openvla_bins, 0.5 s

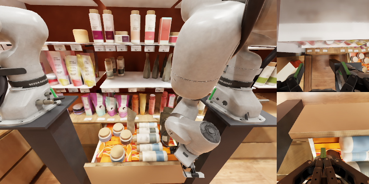R 228 361 571, -2 68 74, -100 0 -2, 1. L -699 -354 432, -1 55 84, 100 -2 3, 91. Camera 851, 1 -89 -46

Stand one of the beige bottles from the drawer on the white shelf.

128 161 136 128 128 128 1 128 128 128 128 128 128 255
